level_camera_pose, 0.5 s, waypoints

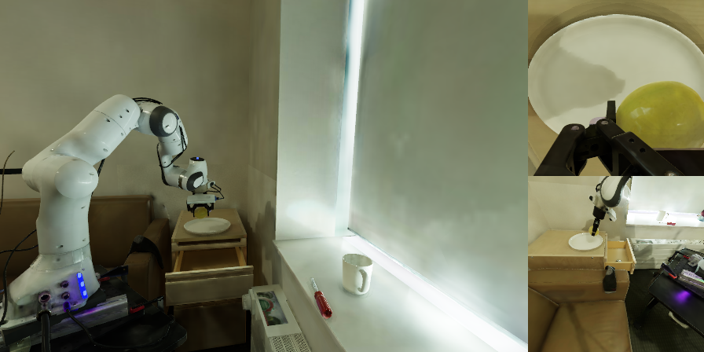R -338 421 1386, -6 93 36, -98 2 -21, 72. Camera 520, 0 14 99, 100 -2 0
R416605596494593536402502479072

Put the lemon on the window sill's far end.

R415603595492593536402500479032
